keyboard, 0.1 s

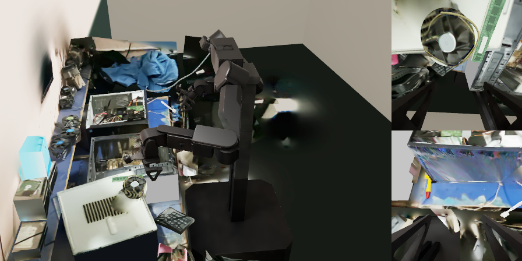R -97 1160 1942, -69 71 -11, -15 0 99, 99. L -189 1044 1229, -3 100 4, -34 -5 94, 100. Base. Camera 1324, 0 56 83, 100 0 0

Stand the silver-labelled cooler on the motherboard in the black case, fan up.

L> f12 s2 i1 q1 l1
